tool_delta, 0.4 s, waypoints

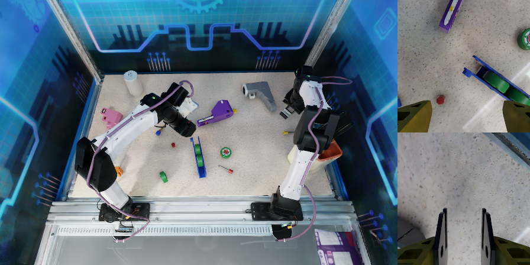R 434 866 627, 19 95 24, 66 6 -75, 40. L -67 772 467, 31 92 23, 72 -7 -69, 61. Camera 951, -1 87 49, 100 2 0

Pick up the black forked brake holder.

R446483452508479506487 L516512482491529504501
